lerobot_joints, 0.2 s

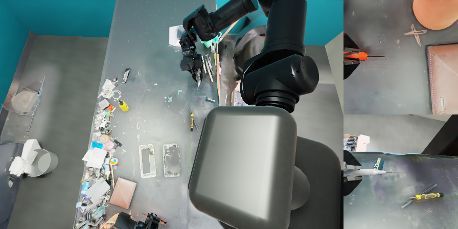R joints 63 -91 -19 -98 -18 -11 74, 172 -427 121, -50 35 -79, 87 23 -44, 9. L joints -48 77 -99 -126 117 25 51, 193 270 47, 4 -3 -100, -7 -100 2, 12. Camera 178 26 897, 9 -28 -96, -95 -30 0
{"right_j1.pos": 62.9, "right_j2.pos": -91.3, "right_j3.pos": -18.7, "right_j4.pos": -98.4, "right_j5.pos": -17.9, "right_j6.pos": -11.1, "right_j7.pos": 73.9, "right_grip.pos": 9, "left_j1.pos": -47.5, "left_j2.pos": 77.2, "left_j3.pos": -99.0, "left_j4.pos": -125.9, "left_j5.pos": 116.6, "left_j6.pos": 24.6, "left_j7.pos": 50.9, "left_grip.pos": 11}

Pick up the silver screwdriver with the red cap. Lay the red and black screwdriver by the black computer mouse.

{"right_j1.pos": 63.8, "right_j2.pos": -94.0, "right_j3.pos": -18.5, "right_j4.pos": -99.5, "right_j5.pos": -21.4, "right_j6.pos": -9.2, "right_j7.pos": 73.4, "right_grip.pos": 0, "left_j1.pos": -46.5, "left_j2.pos": 78.0, "left_j3.pos": -99.6, "left_j4.pos": -125.9, "left_j5.pos": 118.4, "left_j6.pos": 22.9, "left_j7.pos": 52.0, "left_grip.pos": 0}
